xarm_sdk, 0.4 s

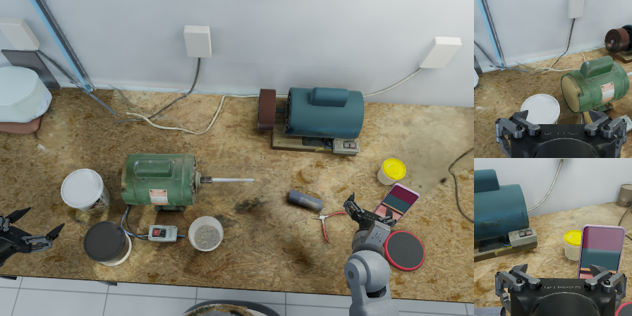R 437 -397 147, 80 -29 -52, -35 -93 -3, 102. L 295 481 284, 76 -27 -59, -34 -94 -1, 102. Camera 59 -15 1202, 42 2 -91, 6 -100 0
right.set_servo_cartesian([437.3, -397.3, 147.1, -177.2, -58.5, -23.1])
right.set_gripper_position(850)
left.set_servo_cartesian([295.2, 480.8, 284.1, -178.6, -53.8, -21.1])
left.set_gripper_position(850)

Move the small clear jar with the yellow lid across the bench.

right.set_servo_cartesian([531.7, -401.5, 104.8, -180.1, -54.7, -56.7])
